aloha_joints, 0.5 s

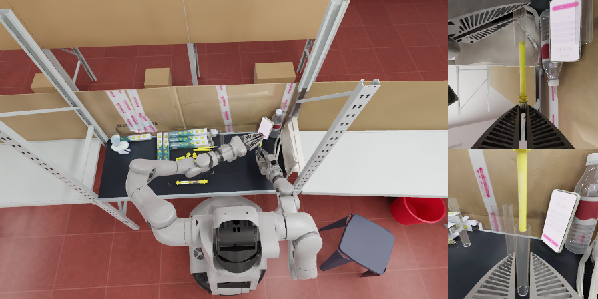R joints -101 -9 3 -126 3 -30 14, 518 -192 87, 87 23 -42, 26 -97 0, 20. L joints 1 39 118 -98 118 34 -7, 521 -184 253, 42 -91 -4, 91 42 3, 8. Camera -173 45 1453, 46 -2 -89, -5 -100 0
[0.013, 0.687, 2.060, -1.705, 2.060, 0.599, -0.128, 0.07, -1.760, -0.150, 0.059, -2.198, 0.055, -0.518, 0.250, 0.17]

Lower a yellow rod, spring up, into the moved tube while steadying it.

[0.116, 0.613, 2.054, -1.537, 2.073, 0.674, -0.086, 0.02, -1.760, -0.150, 0.059, -2.198, 0.055, -0.518, 0.250, 0.13]
